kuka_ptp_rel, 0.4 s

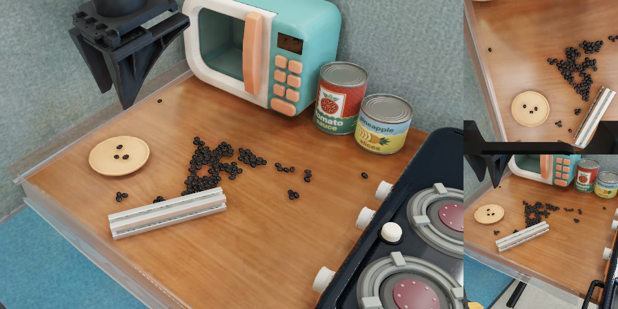R joints 25 104 89 -67 5 32, 299 148 118, 16 -2 -99, -12 -99 0, 45. Camera 51 -240 393, 58 49 -65, 64 -77 -1

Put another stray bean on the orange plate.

END
